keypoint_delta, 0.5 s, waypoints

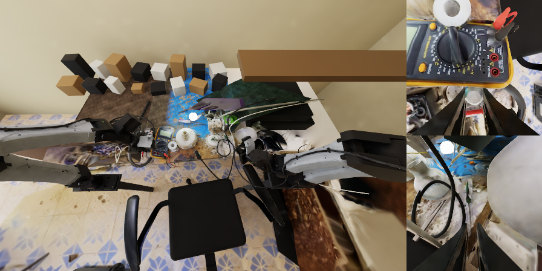R 202 636 244, -47 57 68, 85 7 53, 16. L -288 614 232, 37 93 0, -5 2 -100, 27. Camera 657, 1 89 45, 100 -1 0

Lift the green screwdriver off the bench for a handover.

R492504509503497503495496499 L499515494498500524495502470
